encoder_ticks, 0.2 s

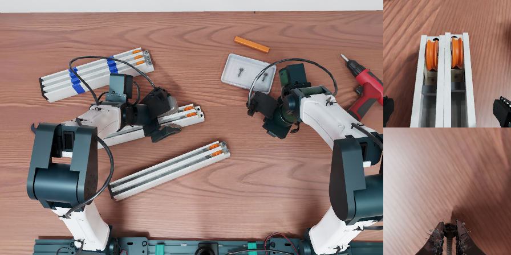R joints 8 106 63 -37 -11 -51, 348 -179 28, 14 20 -97, 86 -51 2, 11. L joints -6 111 56 -12 48 60, 365 98 44, 20 -75 -64, -97 -26 0, 80. Camera 21 10 900, 34 4 -94, 1 -100 -4
2140,3255,2769,1622,1926,1462,11,1978,3314,2687,1908,2590,2725,80

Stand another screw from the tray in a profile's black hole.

2141,3260,2754,1636,1900,1451,0,1978,3314,2687,1908,2590,2725,80
